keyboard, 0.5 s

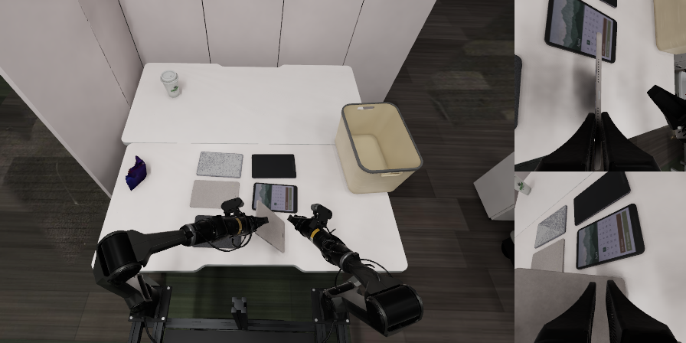R 166 953 414, -34 63 70, 80 59 -14, 9. L 17 928 383, 53 75 39, 82 -57 -1, 7. Camera 1096, 2 84 54, 100 -2 0

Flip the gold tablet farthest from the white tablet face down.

R> d27 f45 s17 k10 q6 l15 x1 L> f15 q1 l6 x6
